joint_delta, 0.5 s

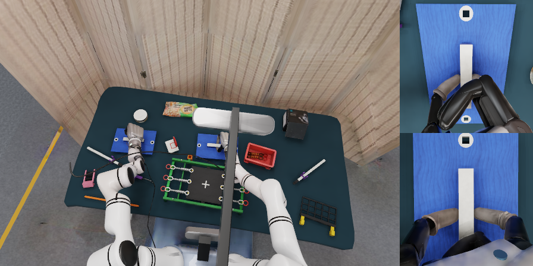R joints 78 -112 29 -38 7 32 -59, 563 -37 34, 0 34 -94, 100 1 0, 18, tips 14 96 116, 4 116 149, -8 77 94, -25 82 78, -43 75 77. L joints -66 -97 20 -44 -2 37 53, 550 407 32, -1 9 -100, 100 2 0, 17, tips 17 96 114, 44 112 140, 34 76 79, 51 74 70, 61 80 51. Camera 14 26 1205, 46 3 -89, 10 -99 2

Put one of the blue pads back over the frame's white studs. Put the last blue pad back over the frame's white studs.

R498534501448520530487482t500500500 L483536498450498516502483i500500500
